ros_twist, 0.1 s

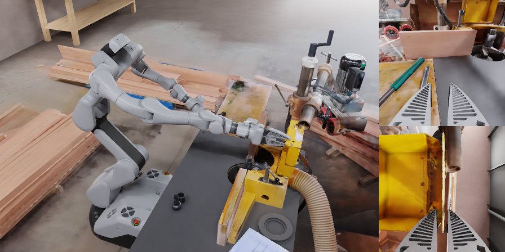R 949 -120 345, 99 9 -10, 10 1 99, 23. L 491 291 72, 86 -13 -49, -15 -99 0, 41. Camera 955 -1459 1288, -29 77 -56, 94 35 0

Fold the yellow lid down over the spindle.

right_twist: {linear: {x: 0.000, y: 0.000, z: 0.000}, angular: {x: 0.00, y: 0.00, z: 0.00}}
right_gripper: {position: 0.025}
left_twist: {linear: {x: -0.003, y: -0.003, z: 0.001}, angular: {x: 0.00, y: 0.00, z: 0.00}}
left_gripper: {position: 0.042}
